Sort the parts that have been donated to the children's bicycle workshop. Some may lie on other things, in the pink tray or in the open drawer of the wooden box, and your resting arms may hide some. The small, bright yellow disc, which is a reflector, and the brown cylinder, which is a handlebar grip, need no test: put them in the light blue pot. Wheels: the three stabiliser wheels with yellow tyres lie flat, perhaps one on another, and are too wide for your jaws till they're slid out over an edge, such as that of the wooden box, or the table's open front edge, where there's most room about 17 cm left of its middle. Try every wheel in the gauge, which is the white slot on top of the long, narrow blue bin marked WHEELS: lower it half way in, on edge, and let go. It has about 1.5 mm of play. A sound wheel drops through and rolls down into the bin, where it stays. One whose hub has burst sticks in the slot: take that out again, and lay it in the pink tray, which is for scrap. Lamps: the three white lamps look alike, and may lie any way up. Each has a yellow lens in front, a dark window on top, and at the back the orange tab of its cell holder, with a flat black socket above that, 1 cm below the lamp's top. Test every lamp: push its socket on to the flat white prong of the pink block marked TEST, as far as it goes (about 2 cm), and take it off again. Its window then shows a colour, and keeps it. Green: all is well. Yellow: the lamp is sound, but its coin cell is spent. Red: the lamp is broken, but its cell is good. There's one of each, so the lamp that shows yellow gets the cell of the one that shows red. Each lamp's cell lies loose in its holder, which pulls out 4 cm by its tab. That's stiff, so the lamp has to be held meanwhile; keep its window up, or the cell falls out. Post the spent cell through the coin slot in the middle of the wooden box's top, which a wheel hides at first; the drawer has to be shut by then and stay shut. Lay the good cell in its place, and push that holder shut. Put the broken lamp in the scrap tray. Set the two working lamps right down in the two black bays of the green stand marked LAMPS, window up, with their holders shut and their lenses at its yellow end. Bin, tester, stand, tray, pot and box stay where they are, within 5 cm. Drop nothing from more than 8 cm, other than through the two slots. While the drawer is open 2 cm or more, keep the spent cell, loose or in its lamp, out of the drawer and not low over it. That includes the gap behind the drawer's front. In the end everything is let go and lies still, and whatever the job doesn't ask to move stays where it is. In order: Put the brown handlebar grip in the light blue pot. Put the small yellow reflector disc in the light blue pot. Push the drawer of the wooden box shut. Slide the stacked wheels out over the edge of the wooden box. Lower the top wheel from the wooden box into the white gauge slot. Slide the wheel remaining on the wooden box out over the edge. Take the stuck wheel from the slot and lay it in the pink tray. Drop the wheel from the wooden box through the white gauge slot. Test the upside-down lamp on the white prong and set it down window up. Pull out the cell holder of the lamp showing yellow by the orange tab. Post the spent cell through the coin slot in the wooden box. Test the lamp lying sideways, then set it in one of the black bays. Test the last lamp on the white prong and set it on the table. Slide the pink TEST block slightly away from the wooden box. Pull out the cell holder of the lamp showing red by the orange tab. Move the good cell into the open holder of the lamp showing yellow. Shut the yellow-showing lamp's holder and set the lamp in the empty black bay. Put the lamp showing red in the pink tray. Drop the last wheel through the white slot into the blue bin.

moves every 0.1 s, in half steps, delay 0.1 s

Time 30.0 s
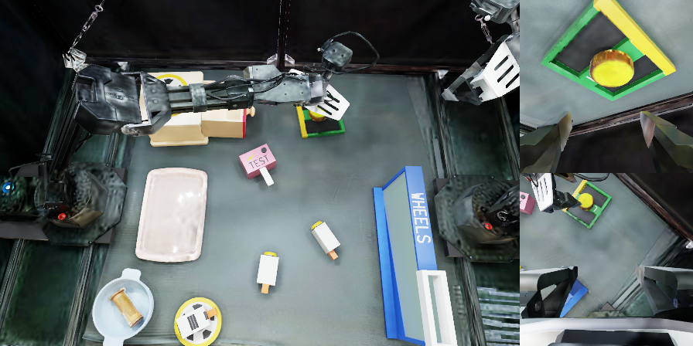C569 R584621344473591531425500434064 L536672369535581546420500561060

L499526509
L498522508
L496520507
L496520507
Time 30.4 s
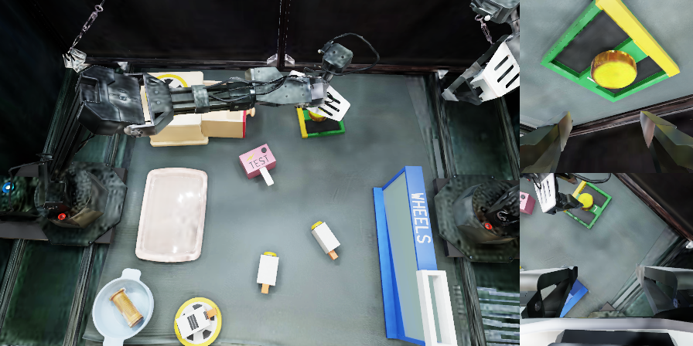C569 R584621344473591531425500434064 L537673369536581547420501560060

L494520506
L494516506
L494516506
L494516506
L494516506
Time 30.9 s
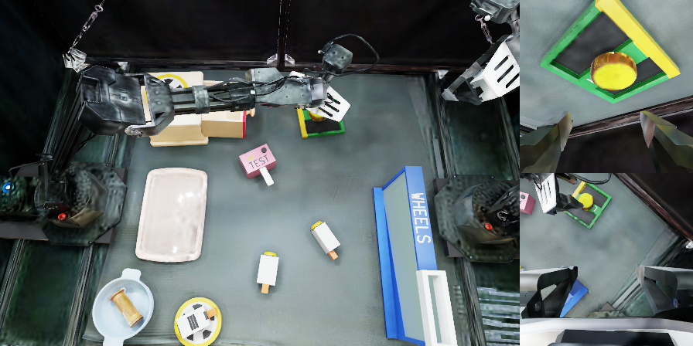C569 R584621344473591531425500434064 L537674369536581547420501560060

L494514506
L495510504
L496504502
L497506501
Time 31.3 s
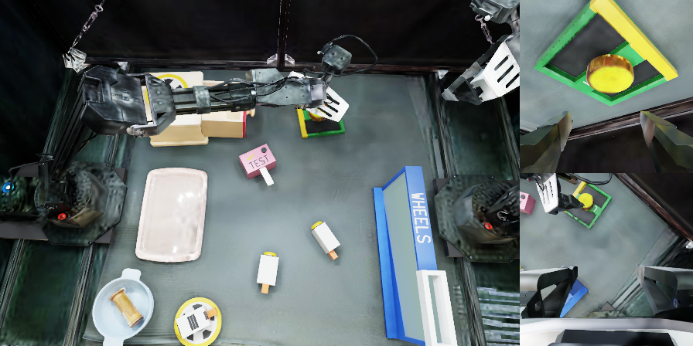C569 R584621344473591531425500434064 L537675370535581547420500560060

L497506501
L499504502
L499504502
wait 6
L499516502
L500530504
L499542506499500502500
L498542508
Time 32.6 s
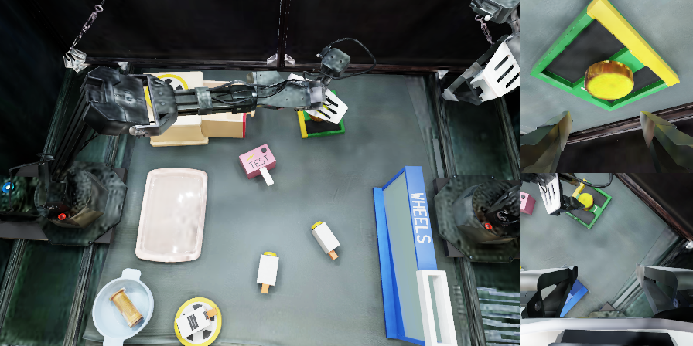C569 R584621344473591531425500434064 L537678370535581547420499560060

L497534505
L498530503
L498526503
L499524502
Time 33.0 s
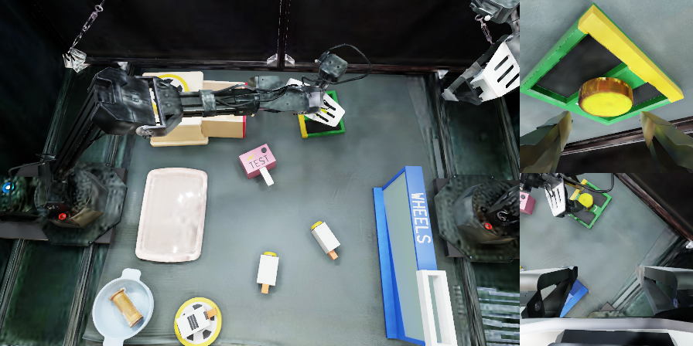C569 R584621344473591531425500434064 L537684371534582547420499560060

L501520503
L499520502
L501518503
L501516503
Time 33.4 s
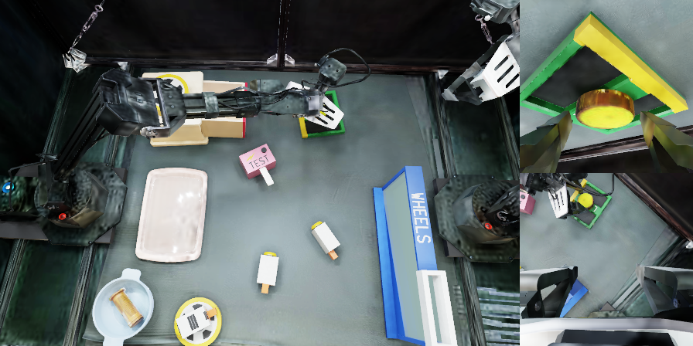C569 R584621344473591531425500434064 L537687372534582547420499560060

L500510500
hold
hold
hold
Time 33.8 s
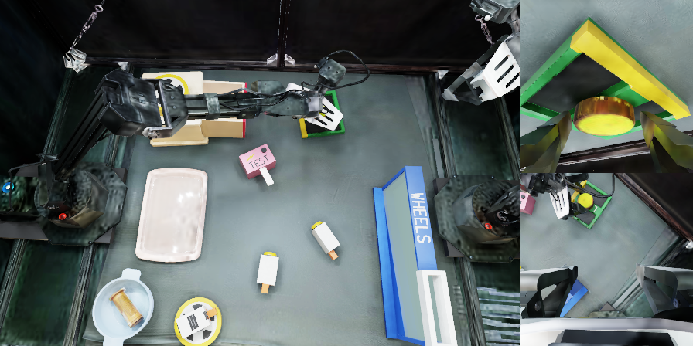C569 R584621344473591531425500434064 L537689372534582547420499560060

L499500502499498502460
L500500500499500502460
L500500500500500500460
L501502498500500500460
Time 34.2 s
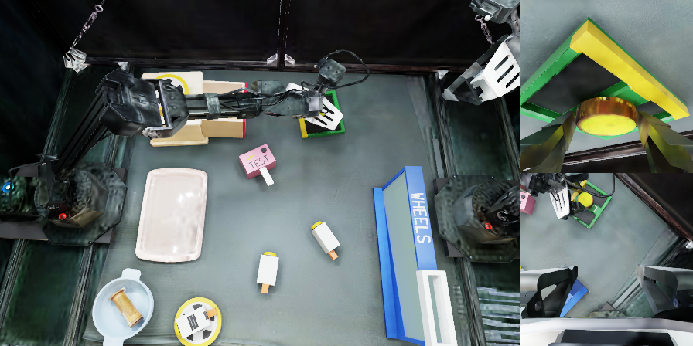C569 R584621344473591531425500434064 L537689372533582547420499560053

L501500498500500500460
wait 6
L500478500
L500456500
L502434482500502500490
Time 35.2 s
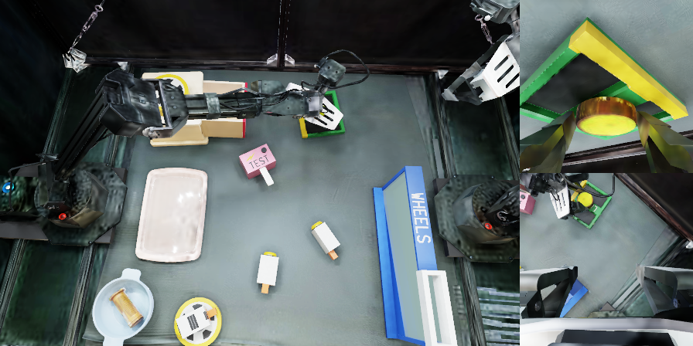C569 R584621344473591531425500434064 L536689372532583546420498559053

L503414464499506497490
L507402458500508493490
R490506505500496500493 L509408435500512493490
R479512508500492500493 L503426422499512495490
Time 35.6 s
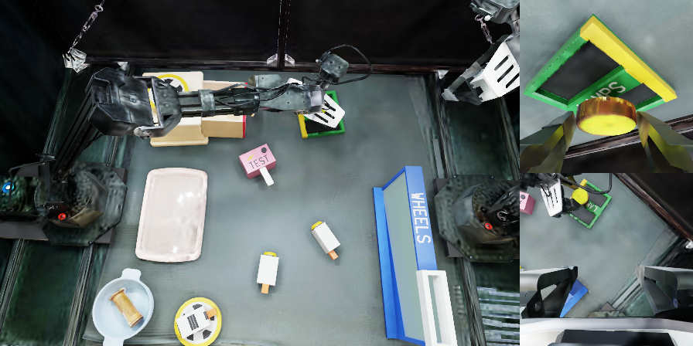C569 R584621344472591531425500434063 L535681368531584545420497561053

R469516509501490503500 L499436413498514496490
R475514506499494502500 L499448436499510497490
R466524510501490503493 L499446436499510497490
R451534515500486504493 L495446431499510497490
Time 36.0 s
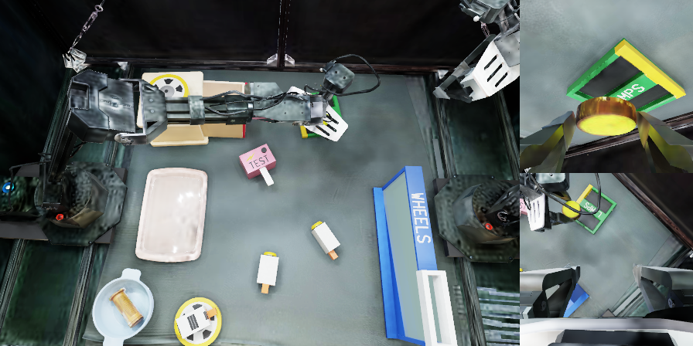C569 R580622345470590531428500431057 L535675356533584542424498565053

R440540517500482507500 L494438421498512496490
R458532512500488504500 L499448433498512496490
R453532511500486504493 L499450433498512496490
R444536515500484504493 L496448430498512496490
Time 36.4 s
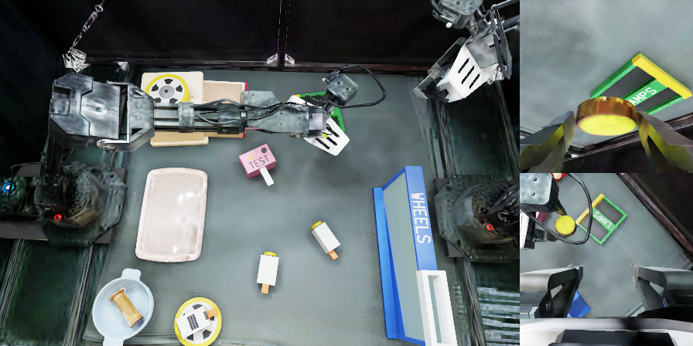C569 R571627348464588530434498425050 L534670345535585539428498569053

R433542518500480507495 L492442420499512497490
R452532513501486505500 L496452434499510497490
R452532513501486505492 L492454432498512499490
R442536514500484507493 L487452429497512498490
